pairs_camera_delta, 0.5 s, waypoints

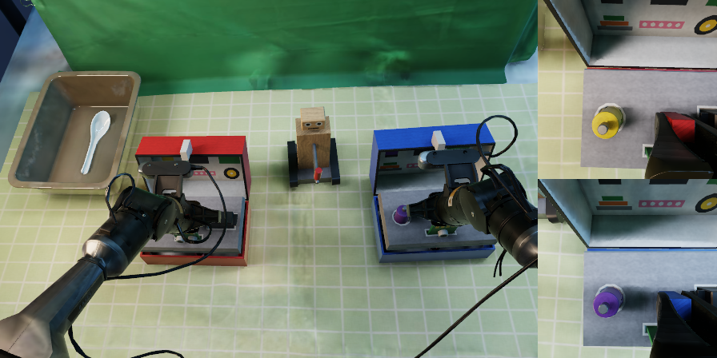R 299 53 799, 7 12 99, 100 -7 -6, 18. L -146 70 834, 10 12 99, 100 0 -10, 18. Camera 851, -8 -49 -87

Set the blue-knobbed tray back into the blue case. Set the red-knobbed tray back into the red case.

R: position x=-1 y=+7 z=+8 rotation rx=-0.3 ry=+0.4 rz=+0.1 grip=-18 | L: position x=+1 y=+9 z=+11 rotation rx=+0.0 ry=-0.2 rz=+0.1 grip=-18
